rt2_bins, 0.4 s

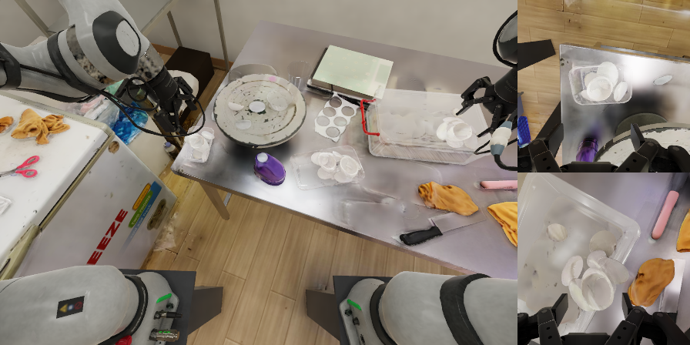R 456 -568 180, 1 0 -100, -93 -38 -1, 75. L 473 211 158, -5 -27 -96, 98 -18 0, 89. Camera 52 -16 688, 44 3 -90, 3 -100 -2

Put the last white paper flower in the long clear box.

0 128 128 113 128 128 128 42 128 128 128 128 128 128 0
